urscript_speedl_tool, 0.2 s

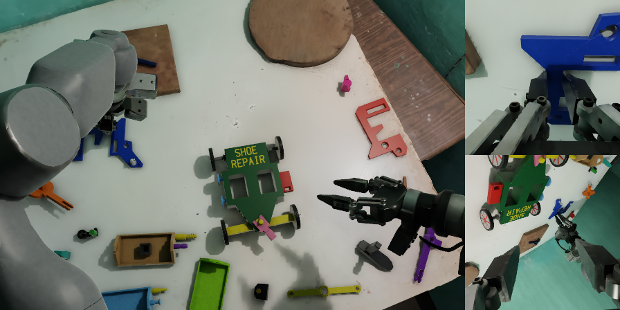R 172 723 192, -78 52 34, -61 -53 -59, 60. L -287 911 386, -26 97 -1, 3 0 -100, 17. Camera 922, 0 94 33, 100 0 0

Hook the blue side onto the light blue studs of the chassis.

speedl(in_tool([0.000, 0.000, 0.000, 0.00, 0.00, 0.00]), a=5) # right
rq_move(81) # right
speedl(in_tool([0.001, 0.000, 0.001, 0.02, 0.00, 0.00]), a=5) # left
rq_move(255) # left
